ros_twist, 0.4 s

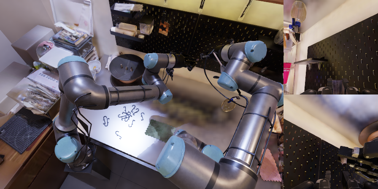R 482 -326 454, 69 27 -67, -36 93 1, 23. L 488 -303 397, 34 -89 -29, 93 36 0, 18. Camera -192 -24 1038, 56 3 -83, 6 -100 0

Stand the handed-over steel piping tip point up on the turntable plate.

right_twist: {linear: {x: -0.001, y: -0.001, z: 0.000}, angular: {x: 0.00, y: 0.00, z: 0.00}}
right_gripper: {position: 0.023}
left_twist: {linear: {x: 0.055, y: 0.060, z: -0.060}, angular: {x: 0.02, y: 0.01, z: 0.18}}
left_gripper: {position: 0.000}
